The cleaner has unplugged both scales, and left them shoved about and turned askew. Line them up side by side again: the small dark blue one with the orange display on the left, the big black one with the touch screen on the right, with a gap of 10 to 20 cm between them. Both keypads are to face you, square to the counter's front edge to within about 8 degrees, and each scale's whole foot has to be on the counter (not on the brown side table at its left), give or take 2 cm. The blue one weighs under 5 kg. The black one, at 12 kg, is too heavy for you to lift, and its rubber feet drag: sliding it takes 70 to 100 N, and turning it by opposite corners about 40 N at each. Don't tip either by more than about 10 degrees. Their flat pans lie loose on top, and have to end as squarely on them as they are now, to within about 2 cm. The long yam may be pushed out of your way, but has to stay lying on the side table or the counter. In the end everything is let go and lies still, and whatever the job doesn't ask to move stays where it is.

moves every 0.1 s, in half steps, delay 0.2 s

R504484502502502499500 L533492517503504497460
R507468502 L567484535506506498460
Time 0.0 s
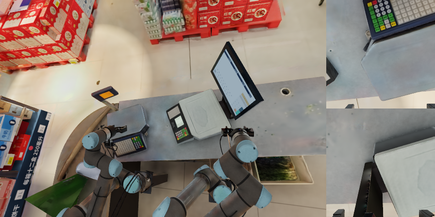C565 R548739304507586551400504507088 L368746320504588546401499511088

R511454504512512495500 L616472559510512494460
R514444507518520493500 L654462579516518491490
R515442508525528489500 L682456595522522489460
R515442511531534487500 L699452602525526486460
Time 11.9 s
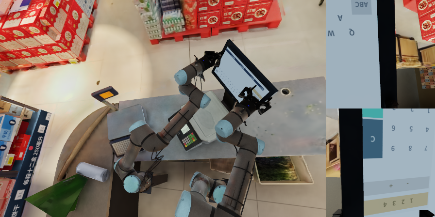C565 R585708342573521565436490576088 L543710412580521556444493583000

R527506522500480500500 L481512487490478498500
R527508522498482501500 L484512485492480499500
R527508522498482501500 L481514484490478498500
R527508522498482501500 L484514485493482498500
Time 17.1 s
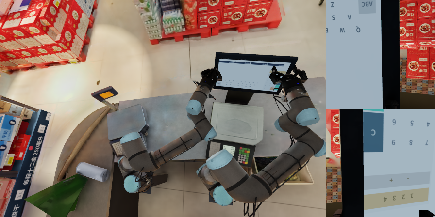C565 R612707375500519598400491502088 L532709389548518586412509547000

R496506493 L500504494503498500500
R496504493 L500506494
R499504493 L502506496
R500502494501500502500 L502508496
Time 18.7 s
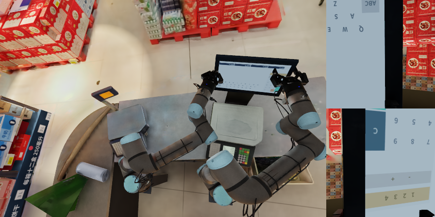C565 R612707372499516599400491500088 L532709386547516587412508546000

R500500500 L500500500
hold
R499498498 L499500498
R497498497 L497498497
R498498494 L496498495
R498498494 L496496495
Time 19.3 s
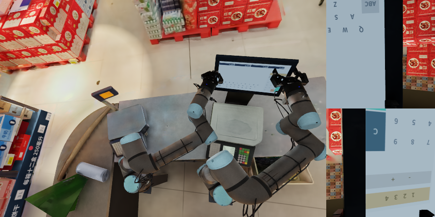C565 R612707372499516599400491500088 L532709386547516587412508547000

R498498494 L496496495
R496500495 L495494497
R497500497 L496494498
L496494498
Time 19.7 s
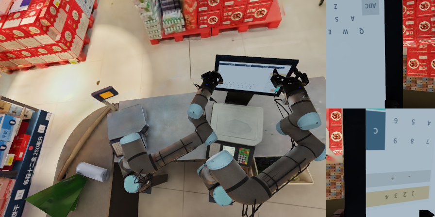C565 R612707371499516599400491501088 L532710385547517586412508547000

L497494500
L497496500
hold
hold
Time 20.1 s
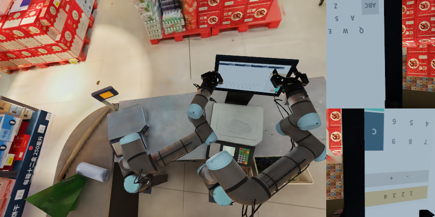C565 R612707371499516599400490501088 L532709385547517587412508547000

hold
hold
hold
R500494479 L494494481502500499540
R501486457 L490486464502500499540
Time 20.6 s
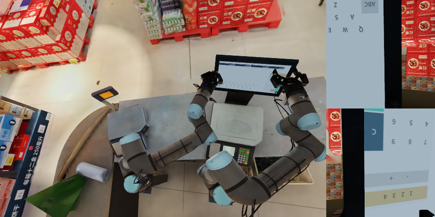C565 R612707371499516599400490500088 L532709385547517587412508547000

R497482434500508497500 L488500452500502497540
R492480420499514493500 L486514446500504497540
R489482413498524491500 L487536451499506498540
R486484409498530488500 L488552455499506498540
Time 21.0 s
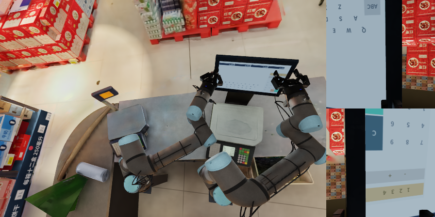C565 R612706367500516599400491501088 L531708382547516587412508547016

R486488418498530488500 L489554462499506498540
R486490425498530488500 L491554468499506498540
R489494447498522491500 L493540477500504497540
R493496464499514496500 L496526485500504497530
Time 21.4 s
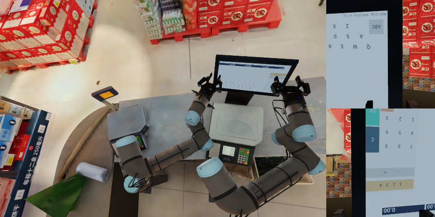C565 R610704357511517598401495512088 L529713376549516585413509549051

R496498480499508498500 L498514491499502498516
R499500490 L500506494500502500508
R500500494 L500504497500500500505
hold
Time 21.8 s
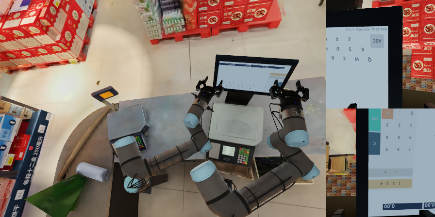C565 R609703352518517597402498519088 L529717374551516585414510550084

hold
hold
hold
hold
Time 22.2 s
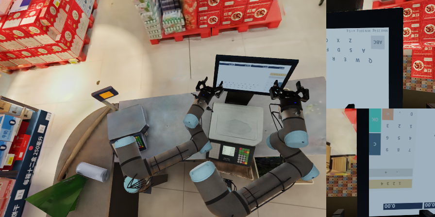C565 R609703351519518597402497520088 L529717374551516585414510550087

hold
R502504512500500500460 L508504509
R507506520500500500460 L517508517
R509510529500500500460 L525510526
R511510535 L530514532
R514512538502500499460 L530514538
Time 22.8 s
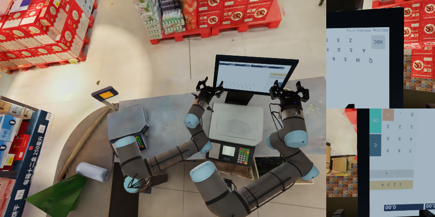C565 R609704352519518597402497520083 L529718374551516585414510550087

R514512541502500499460 L528516539
R512512542500500497460 L528516539
R511512541500500497460 L528516539
R507510530499500498460 L522512532
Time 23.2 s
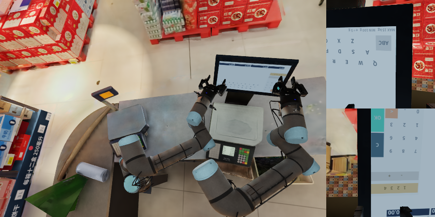C565 R611705356519517597402497520044 L533719378551516585414510550087

R506508529500500500472 L520512530
R506508529500500500486 L519512529
R505508527500500500492 L518512527
R505506525 L514510525
